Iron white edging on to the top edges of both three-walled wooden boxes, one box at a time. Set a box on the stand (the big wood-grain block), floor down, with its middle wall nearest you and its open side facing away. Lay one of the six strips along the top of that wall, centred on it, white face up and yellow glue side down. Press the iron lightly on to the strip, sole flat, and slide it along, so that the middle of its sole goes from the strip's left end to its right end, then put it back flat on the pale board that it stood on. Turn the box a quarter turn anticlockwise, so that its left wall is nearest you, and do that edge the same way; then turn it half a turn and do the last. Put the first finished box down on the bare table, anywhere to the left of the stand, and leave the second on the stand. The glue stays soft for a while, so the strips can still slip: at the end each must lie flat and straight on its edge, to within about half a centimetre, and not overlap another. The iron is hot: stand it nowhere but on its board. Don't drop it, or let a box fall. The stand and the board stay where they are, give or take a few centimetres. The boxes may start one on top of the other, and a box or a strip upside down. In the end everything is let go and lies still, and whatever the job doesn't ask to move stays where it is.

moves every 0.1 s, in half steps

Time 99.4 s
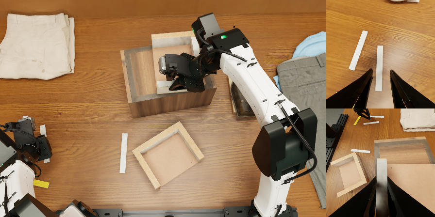C570 R505681335437578493491501600018 L401715302486584553596499527038

R500498500500500500481
R500498500500500500483
R500498500500500500483
R500498500500500500483
R496458509505500503490
R492418517512500505490
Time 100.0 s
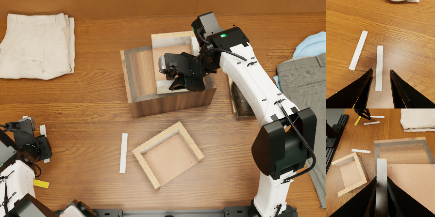C570 R505680335438578492491503600018 L401715302486584553596499527038

R488390516517510508490
R484372517524518510490
R477410506516540506490
R471444500511558501490
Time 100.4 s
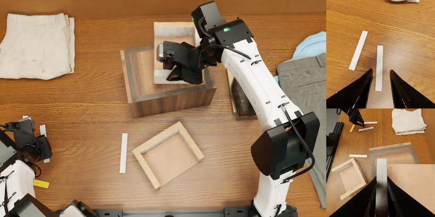C570 R502672339436577503503499600018 L401715302486584553596499527038

R463458494506572500490
R468466497498582501490
R475464515500588500490
R485460527502594501490
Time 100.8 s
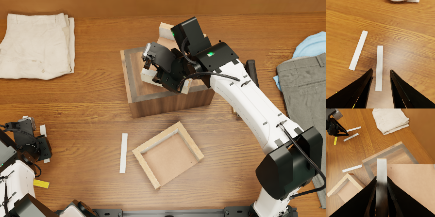C570 R493673338442578523537501593018 L401715302486584553596499527038

R486446547509596504490
R486436562512598505490
R492436567514598504490
R496438574516598506490
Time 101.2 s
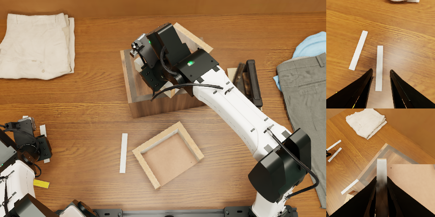C570 R488671344457579543572502569018 L401715302486584553596499527038

R507452571516600504490
R515458568515600502490
R521456567517594501490
R522450564519588503490
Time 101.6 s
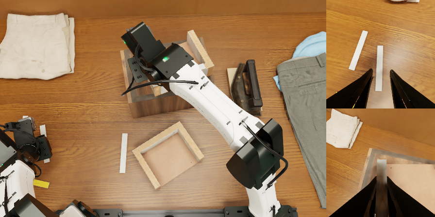C570 R487674351481583553594500533018 L401715302486584553596499527038

R528484546518566499490
R527522530518548497490
R525522516518530497490
R524512506517518495490
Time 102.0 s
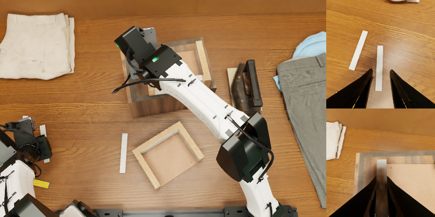C570 R488681355492581558599500513018 L401715302486584553596499527038

R520502505515512494490
R521520500508508492490
R520518498504508493490
R520516497502506491490
